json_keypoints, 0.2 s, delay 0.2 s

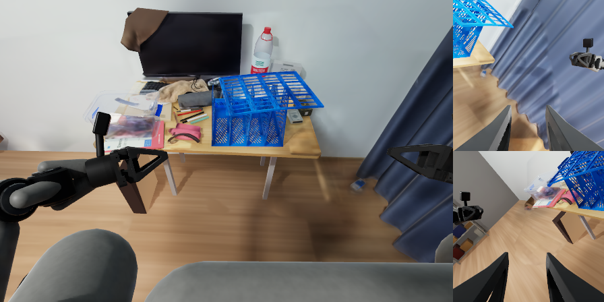R 400 -304 361, 47 88 -11, 67 -43 -60, 35. L 390 201 359, 47 -88 -11, -67 -43 61, 32. Base. Camera 64 58 708, 70 0 -72, 1 -100 0
{"right": {"points": [344.1, -409.4, 374.4, 382.1, -292.3, 377.6, 418.7, -316.2, 344.4]}, "left": {"points": [333.7, 306.2, 371.7, 372.5, 189.8, 374.5, 407.1, 212.0, 343.2]}, "base": [0.0, 0.0, 0.000]}

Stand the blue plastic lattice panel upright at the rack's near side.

{"right": {"points": [344.3, -409.3, 374.5, 382.3, -292.2, 377.7, 419.0, -316.1, 344.5]}, "left": {"points": [333.8, 306.3, 371.6, 372.4, 189.8, 374.6, 407.3, 212.2, 343.0]}, "base": [19.0, -2.6, 0.007]}
